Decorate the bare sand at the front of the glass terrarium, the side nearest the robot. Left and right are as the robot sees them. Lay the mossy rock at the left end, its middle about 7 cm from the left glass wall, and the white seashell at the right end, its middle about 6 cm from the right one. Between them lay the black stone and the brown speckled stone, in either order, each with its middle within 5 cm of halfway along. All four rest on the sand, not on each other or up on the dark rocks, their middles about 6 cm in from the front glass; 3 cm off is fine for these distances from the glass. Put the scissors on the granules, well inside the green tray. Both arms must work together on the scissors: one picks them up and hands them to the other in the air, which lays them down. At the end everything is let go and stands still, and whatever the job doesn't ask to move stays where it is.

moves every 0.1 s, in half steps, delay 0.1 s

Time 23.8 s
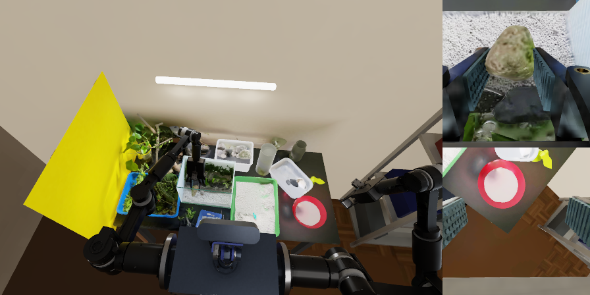C555 R636721344502595530580480557085 L467808389494593464401500516038

hold
hold
hold
L500500500500500500516
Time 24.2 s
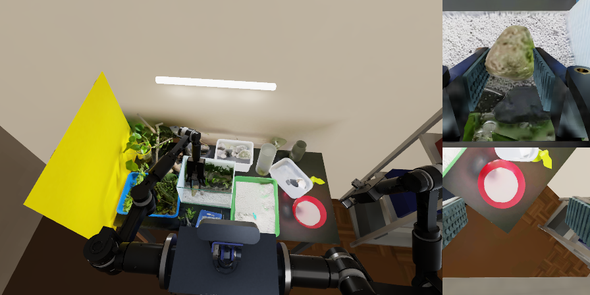C555 R636721344502595530580480557085 L467808389494593464401500516038

L500500500500500500516
L500500500500500500513
hold
hold
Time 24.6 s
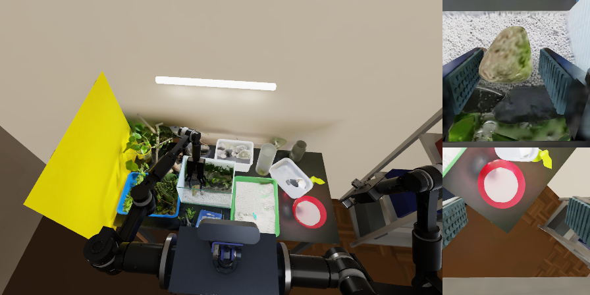C555 R636721344502595530580480557085 L467808389494593464401500516052

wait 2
L500482500
L500464500
L500446500
L498436500
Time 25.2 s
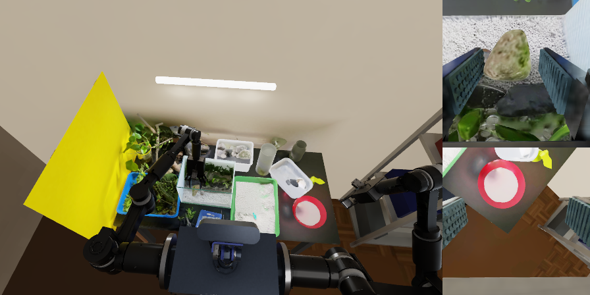C555 R636721344502595530580480557085 L467803389494593464401500516052

L498460502
L500488502
hold
hold
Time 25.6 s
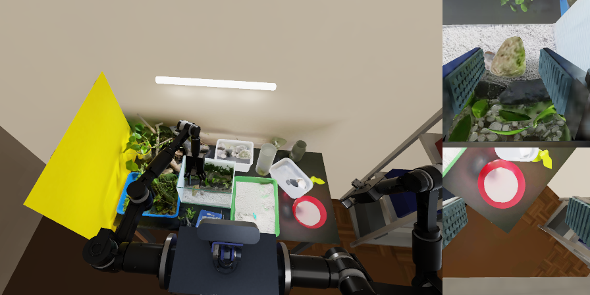C555 R636721344502595530580480557085 L467796390494593465401500516052

L500456506500500500471
L501410510500500500471
L498398496504494500480
L494404476508490501500
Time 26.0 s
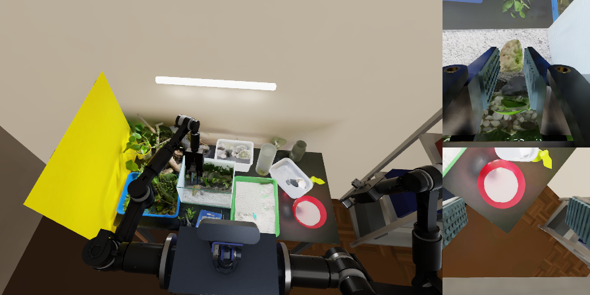C555 R636721344502595530580480557085 L468782390495594465401499514016

L481414455516482501506
L477424437522476500500
L469434428522476500500
L470438424522476502500
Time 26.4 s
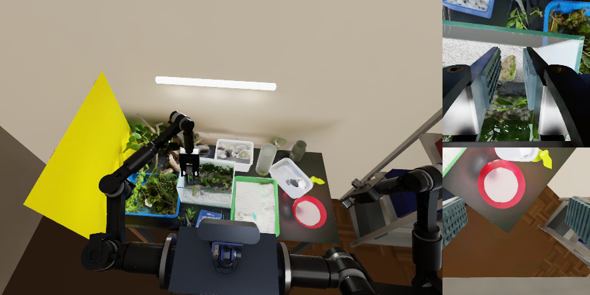C555 R636721344502595530580480557085 L464767379497597476400497499021

L472438422522474502500
L472436422522476500500
L472436422522476500500
L472438422522474502500
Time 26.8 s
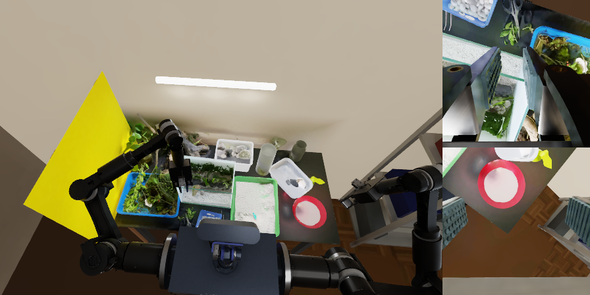C555 R636721344502595530580480557085 L457752360499600493403497476021

L485464455514486501500
L495490490
hold
hold
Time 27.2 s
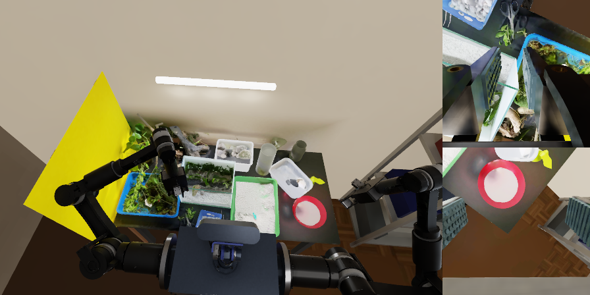C555 R636721344502595530580480557085 L456748354498600499405498470021

hold
L500510504
L501540514500498502500
L500580526
L500616530498496500500
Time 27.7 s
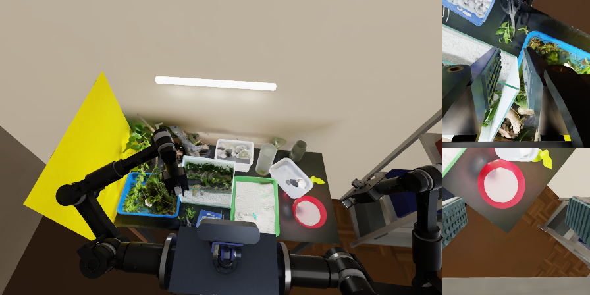C555 R636721344502595530580480557085 L456754357498600500405498469021

L498640524498494500500
L495656514
L494662500
L495658484500502502500
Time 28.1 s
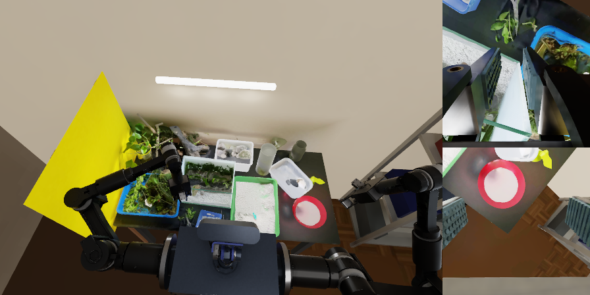C555 R636721344502595530580480557085 L455784362498600499406498467021

L496642472500504500500
L498618466
L498590470500504500500
L501552480
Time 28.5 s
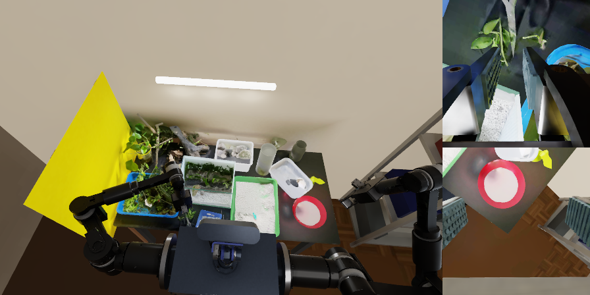C555 R636721344502595530580480557085 L455811357498600500405498469021

L501520490
L500504498
hold
hold
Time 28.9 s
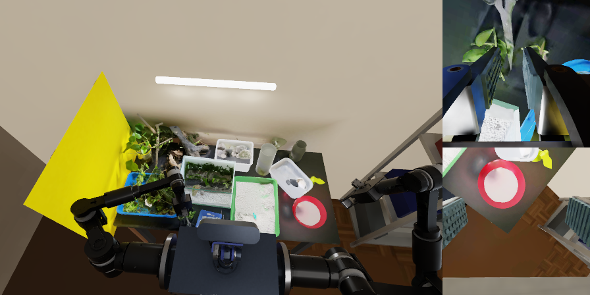C555 R636721344502595530580480557085 L454816355497600500405497470021

hold
L500512500
L498536500500498504500
L498540498
L500520496
L500506498
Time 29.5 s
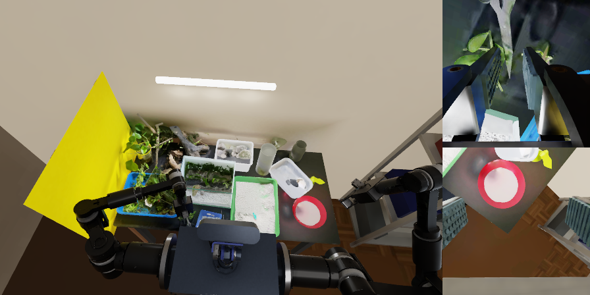C555 R636721344502595530580480557085 L454821354496600500405496469021

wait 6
L500502500
L502504502
L504502504
L504500502
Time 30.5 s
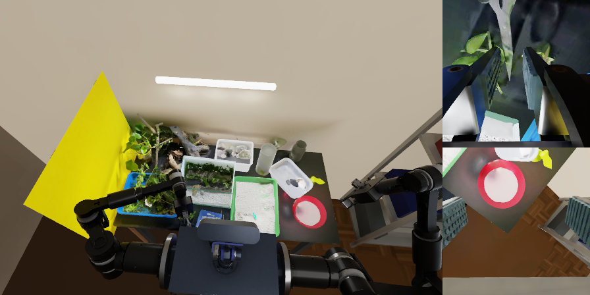C555 R636721344502595530580480557085 L455822354496600500405496469021

L504500502
L506500502
L506500502
hold
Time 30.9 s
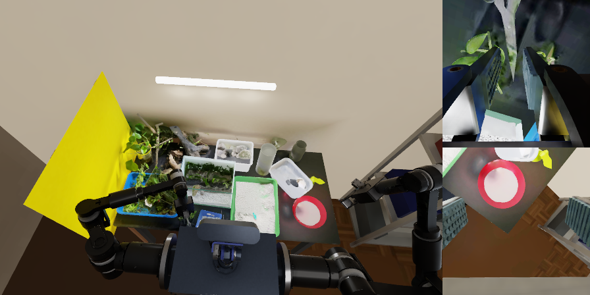C555 R636721344502595530580480557085 L455822355496600500405496469021

L502500502
L504500502
L504500502
L504500502
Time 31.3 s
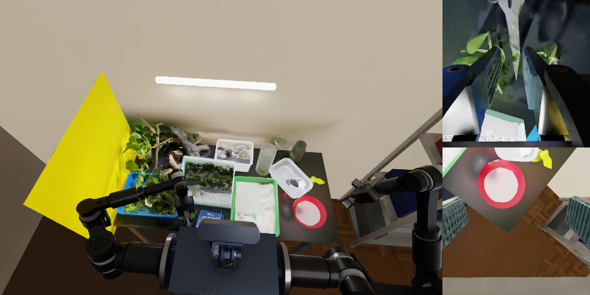C555 R636721344502595530580480557085 L456822355496600500405496469021

L504500502
L504500502
L504500502
L504502502
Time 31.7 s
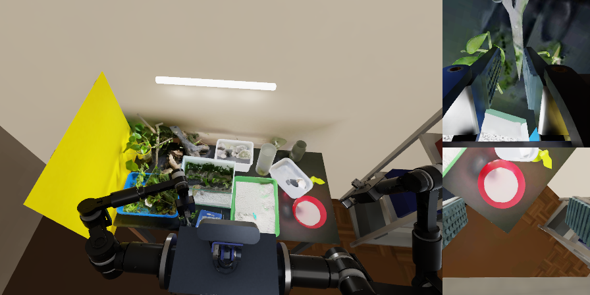C555 R636721344502595530580480557085 L457822355496600500405496469021

hold
hold
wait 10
L488490495500500498500
L475482492500500496500
